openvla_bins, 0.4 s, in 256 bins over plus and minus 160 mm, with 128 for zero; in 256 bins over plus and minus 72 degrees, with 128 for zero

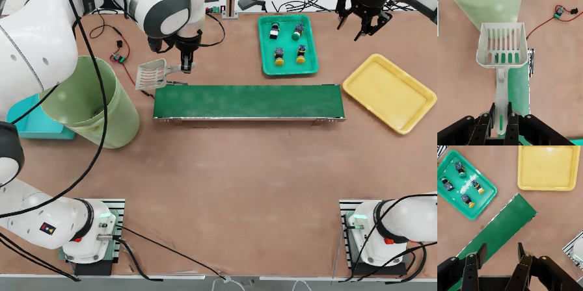R 370 -324 735, 2 32 95, 70 67 -24, 55. L -98 -246 811, -11 32 94, 3 -95 32, 22. Camera 1034, -2 -32 -95

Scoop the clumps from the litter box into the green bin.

128 128 128 128 128 128 158 160 148 216 128 111 133 1
